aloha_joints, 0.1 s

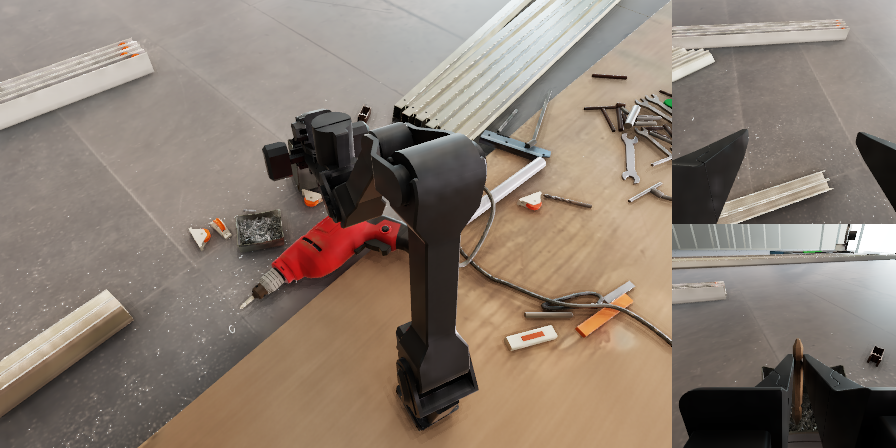R joints -4 109 40 54 2 1, 481 -273 108, 96 -11 -25, -12 -99 0, 6. L joints 0 70 74 -44 1 0, 356 230 295, 77 -1 -64, 0 -100 1, 86. Camera -81 -45 651, 53 -27 -81, -46 -89 0
[0.008, 1.225, 1.290, -0.759, 0.019, -0.003, 1.00, -0.074, 1.907, 0.705, 0.942, 0.041, 0.009, 0.07]

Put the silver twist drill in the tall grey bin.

[0.008, 1.225, 1.290, -0.759, 0.019, -0.003, 1.00, -0.078, 1.911, 0.704, 0.947, 0.033, 0.007, 0.26]
